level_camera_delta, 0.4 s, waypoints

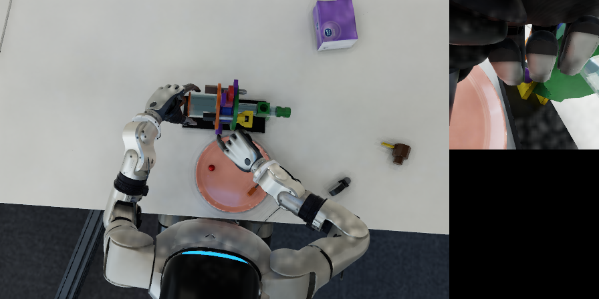R 39 873 122, 16 87 46, 86 10 -50, 84, tips -25 -41 123, -24 -153 117, -1 -82 78, 13 -84 74, 29 -88 66. L -73 805 200, 82 57 -6, 8 -1 100, 63, tips 15 50 136, 14 129 135, 20 80 83, 32 82 74, 44 86 63. Camera 899, 0 99 12, 100 0 0

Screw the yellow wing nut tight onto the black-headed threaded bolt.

R500499498501500500502t500500500i500501500r500500500 L500500502501498499505t500499500i500501500m500500500
